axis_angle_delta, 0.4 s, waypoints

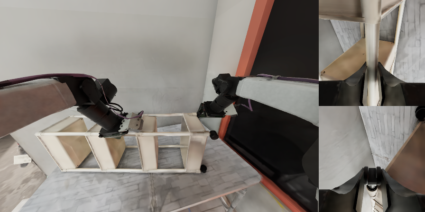R 482 -171 252, 59 11 -80, -80 -1 -60, 26. L 307 218 248, 40 -24 -88, -91 -3 -40, 15. Camera 19 11 506, 92 10 -39, 8 -100 -4

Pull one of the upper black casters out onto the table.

right position: 0.1 -2.7 0.1; rotation: 0.03 -0.01 1.00 0.5; gripper: 0.0
left position: -0.1 0.9 0.1; rotation: 0.84 0.09 0.54 0.2; gripper: 0.0
